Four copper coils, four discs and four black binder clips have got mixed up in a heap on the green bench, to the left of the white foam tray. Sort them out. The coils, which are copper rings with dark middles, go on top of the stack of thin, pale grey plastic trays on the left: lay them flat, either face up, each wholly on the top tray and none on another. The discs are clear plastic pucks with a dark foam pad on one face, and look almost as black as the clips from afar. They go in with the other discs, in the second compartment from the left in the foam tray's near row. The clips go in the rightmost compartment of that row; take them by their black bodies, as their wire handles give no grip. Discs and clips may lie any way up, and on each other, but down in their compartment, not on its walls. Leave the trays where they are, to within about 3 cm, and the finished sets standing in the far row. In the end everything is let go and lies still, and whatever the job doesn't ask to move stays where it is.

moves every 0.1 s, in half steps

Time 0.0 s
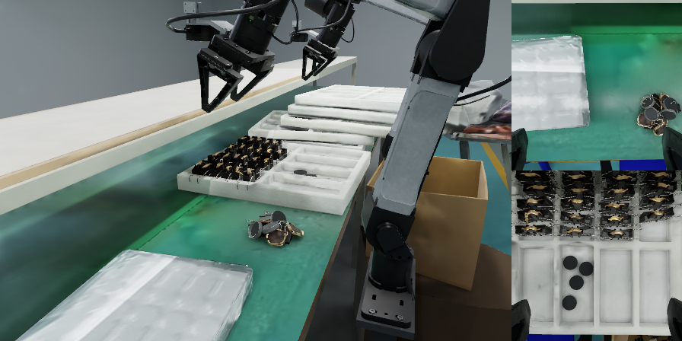C519 R536523536460590518537498593099 L486520407456588517535499594098

L517518517498498498500
L534538532496494496500
L546544541494492498500
L550538539494486500493
L548538535494482502493
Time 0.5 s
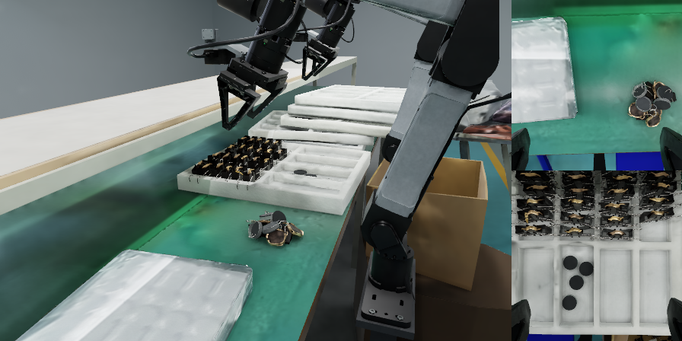C519 R536523536460590518537498593099 L494530415461591515537501593094

L544540533494480502500
L542542532494478500500
L542542532494478502500
L538542532496478502500
L538540532496478504493
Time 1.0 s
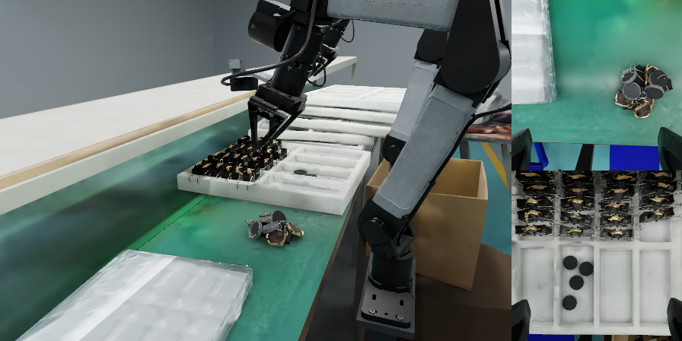C519 R536523536460590518537498593099 L505541425464593507532506594091

L540540534496476504493
L540540534496478504500
L536544534498476504500
L536548538496476502500
L536548538494478502500
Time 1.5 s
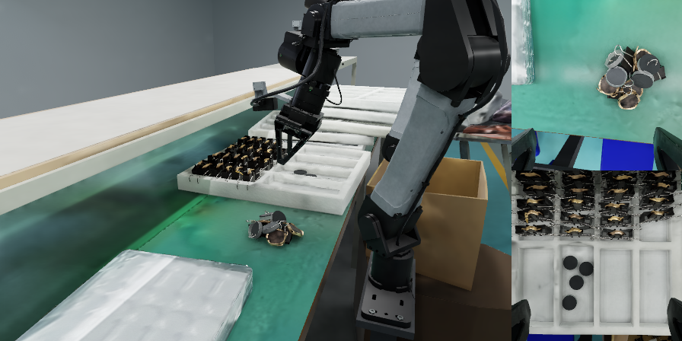C519 R536523536460590518537498593099 L515551434466594500527510596086

L536548540496478502492
L538550540496478504492
L538550540496480504500
L528552534496480502500
L517548525498482504500
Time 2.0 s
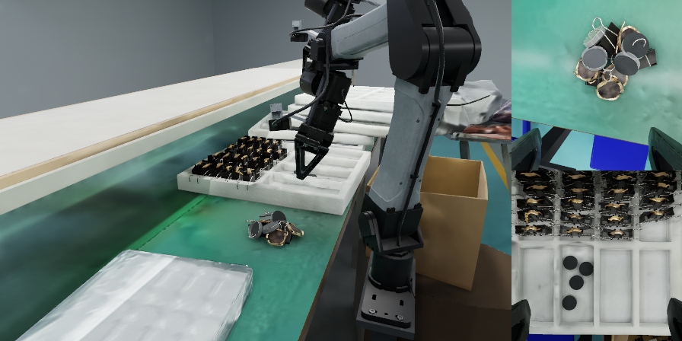C519 R536523536460590518537498593099 L523562442467594493520514597079

L511542517498486504500
L509536513498490504500
L505530510498492502500
L504522508498494502500
L502518504
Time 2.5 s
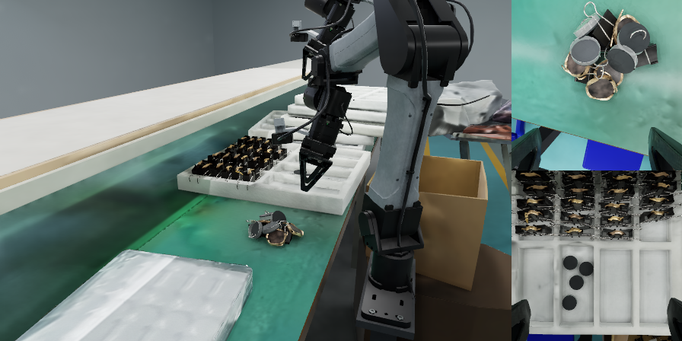C519 R536523536460590518537498593099 L525569445468594489514516598079

L502518502
L500518500
L500520500
L500520500
L500516500
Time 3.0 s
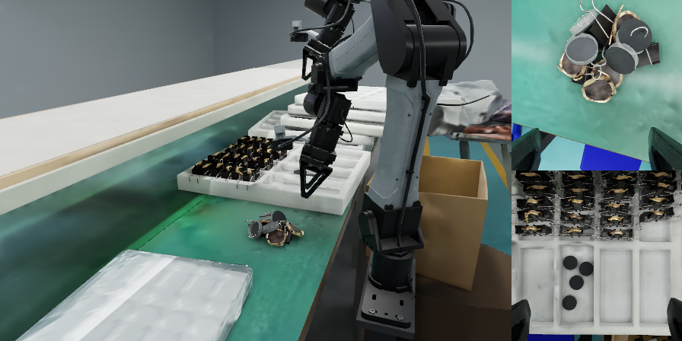C519 R536523536460590518537498593099 L526573445468594489513515598079

L500510500
L500504502
hold
hold
L498514496510492501495
L494526492520486497495
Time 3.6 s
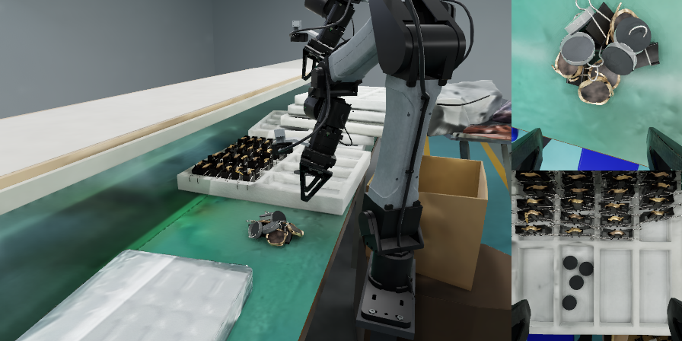C519 R536523536460590518537498593099 L526576445468594491512513598075

L497532484524482493492
L497526486529482492492
L493542490517488491492
L490554491506492492493
L494548494498496492500
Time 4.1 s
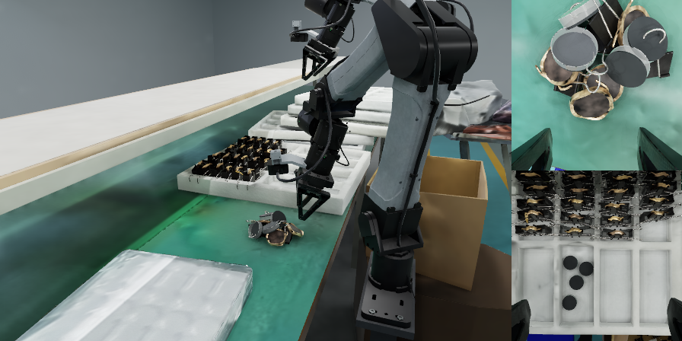C519 R536523536460590518537498593099 L524585444470595500504501600062

L494546492496500494500
L490540495
L492530494
L494526492498502494500
L492522496
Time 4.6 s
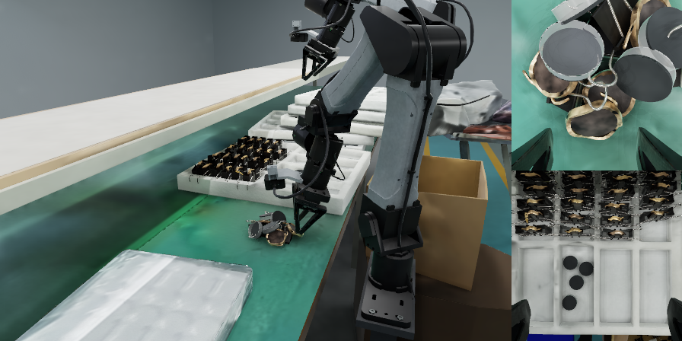C519 R536523536460590518537498593099 L522592443471596500503501600061

L494520496
L496520496
L496518498
L496514496
L498510496
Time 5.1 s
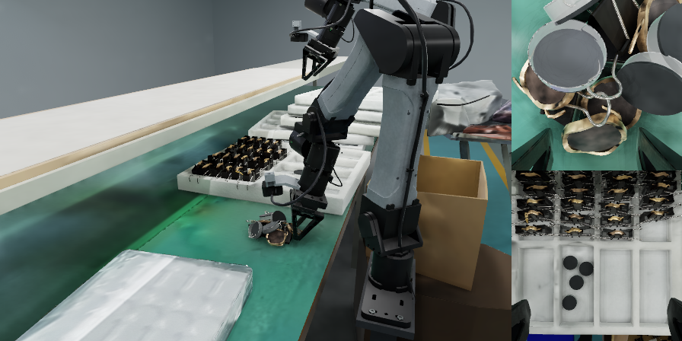C519 R536523536460590518537498593099 L521595443471596499503502600061

L498510496
L498504502500504498500
L498498504500504500500
L498496504
L498496504
L498496504
L498496504
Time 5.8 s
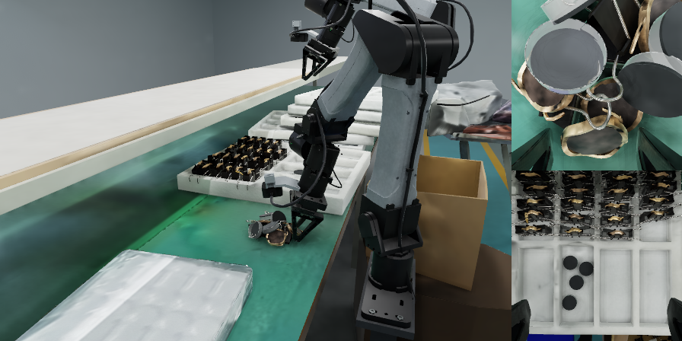C519 R536523536460590518537498593099 L521596443471596499504502600061

L498496504
L498496504
L498496504
L498496504
L498496504
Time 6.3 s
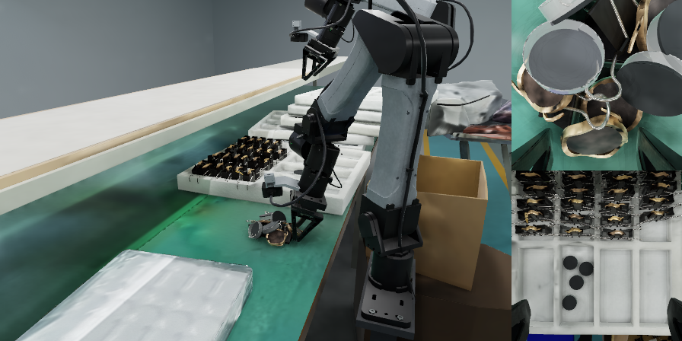C519 R536523536460590518537498593099 L521596443471596500505502600061

L498496504
L498496504
L498496504
L498496504
L500496504502500500495
L500498502500500500495
L500498502500500500492
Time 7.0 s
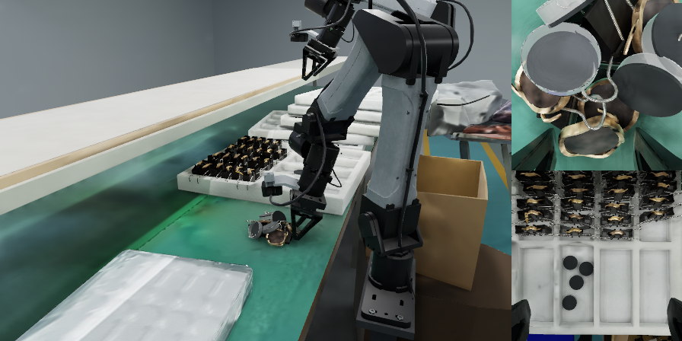C519 R536523536460590518537498593099 L521595444471596500506502600056

L500498502502500500492
L500500500500500500492
L500500498500500500492
L500500498500500500492
L500500500500500500492
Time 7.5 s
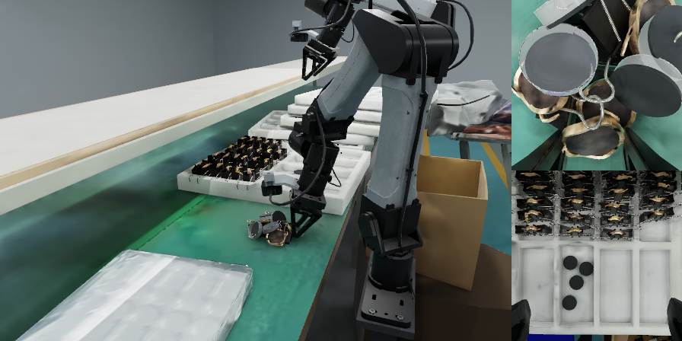C519 R536523536460590518537498593099 L521595444471596500506501600042

L500500498500500500492
L500500500500500500495
L500500498500500500495
L502480508504500502506
L501460516506502504500
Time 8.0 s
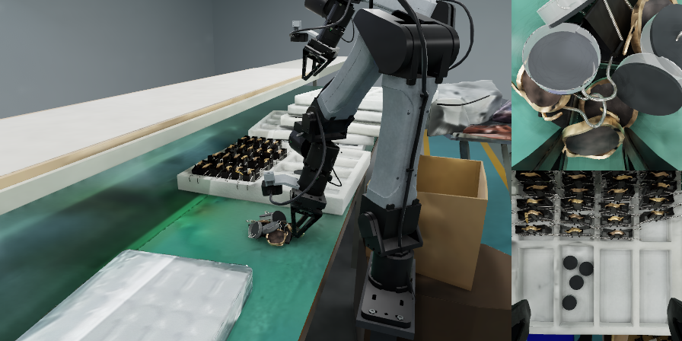C519 R536523536460590518537498593099 L521594444471596500506502600042

L505432518508502504500
L507414516508500504500
L510412507504498502500
L508418502502498500500
L504448504
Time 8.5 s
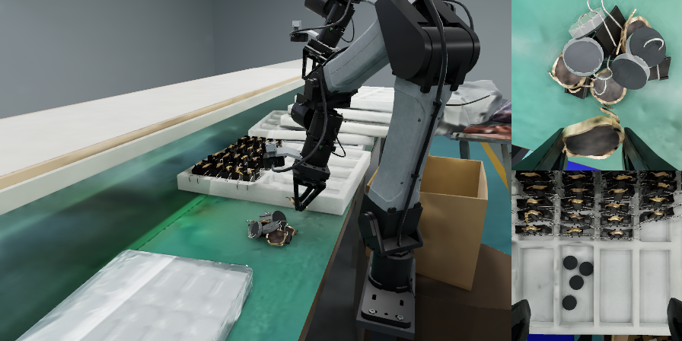C519 R536523536460590518537498593099 L522578443471596499506502600042

L501474510
L504492508
L504496506
L504496506
L504496506
L504496506
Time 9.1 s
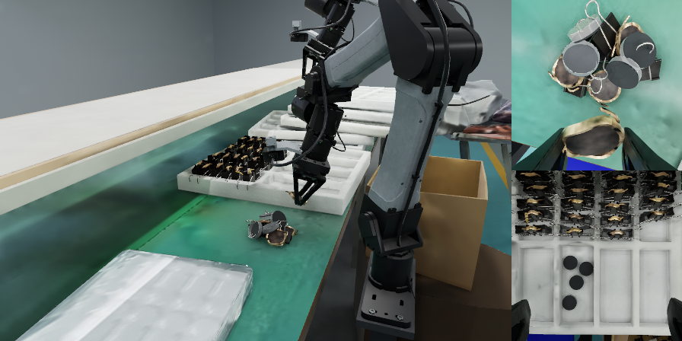C519 R536523536460590518537498593099 L522577444471596500505501600042

L504498504
hold
hold
hold
hold
R491510473498500496500 L481502475500500494500
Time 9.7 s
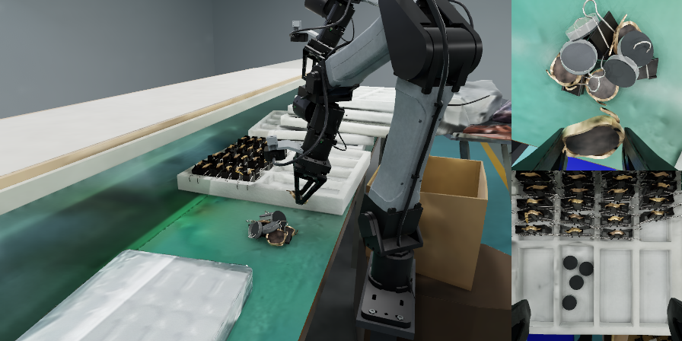C519 R536523536460590518537498593099 L522576444471596501505500600042

R485522449496500494500 L465502450501498486500
R480532433497502490500 L454504431501500482500
R491522453498508494500 L471510442497506482500
R490518455500512496492 L477520441495512478500
R487520447500512494492 L474526434495512474500
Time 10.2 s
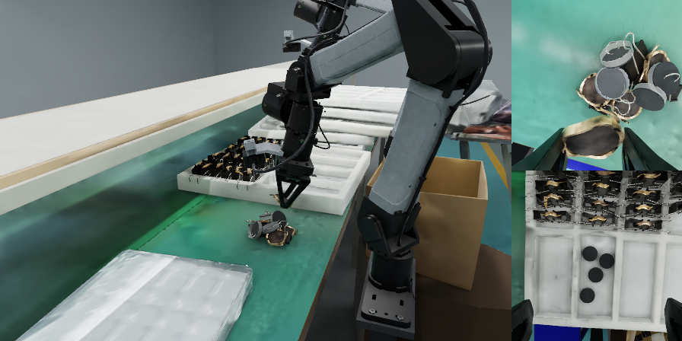C519 R532529522466593513532499595093 L513575434479598502499498600042

R482524433498510494500 L464528424498512472500
R488518459500514496500 L481526447497516478500
R488524461500514494495 L481522453499518478500
R481528453500514492495 L473516448503516478500
R475536437499510490500 L458512436503512476500
